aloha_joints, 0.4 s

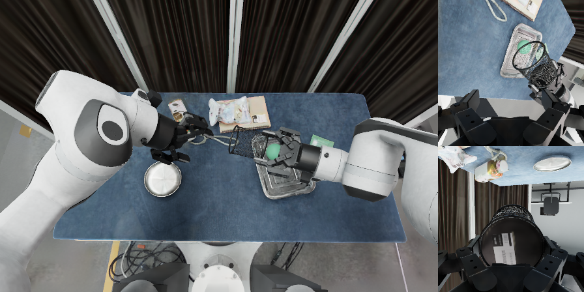R joints -22 3 9 -151 91 100 -18, 447 -115 227, 31 94 -14, -95 32 0, 79. L joints 4 -23 -12 -145 -51 120 -54, 409 56 307, 4 -63 -78, 47 -68 56, 85. Camera 187 -10 854, 38 2 -92, 2 -100 -2
[0.064, -0.404, -0.218, -2.537, -0.891, 2.087, -0.949, 1.00, -0.386, 0.048, 0.153, -2.630, 1.582, 1.737, -0.313, 0.93]

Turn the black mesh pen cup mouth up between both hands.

[0.047, -0.406, -0.257, -2.552, -0.962, 2.156, -1.047, 1.00, -0.386, 0.051, 0.153, -2.629, 1.582, 1.736, -0.315, 0.46]
